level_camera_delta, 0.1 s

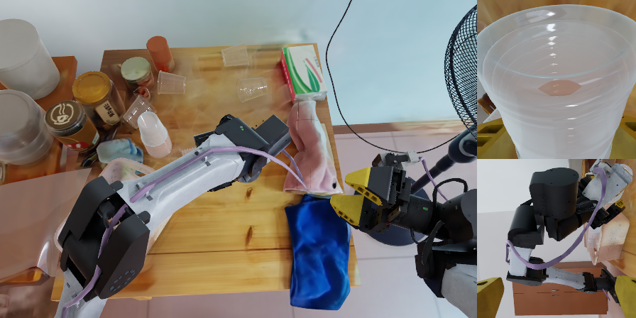R 177 572 209, -95 -2 32, -3 100 -4, 87. L -74 700 331, -46 77 44, 22 58 -79, 61. Camera 795, 0 90 43, 100 0 0

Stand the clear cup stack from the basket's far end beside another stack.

R500500500500500500501 L499496523529483486496
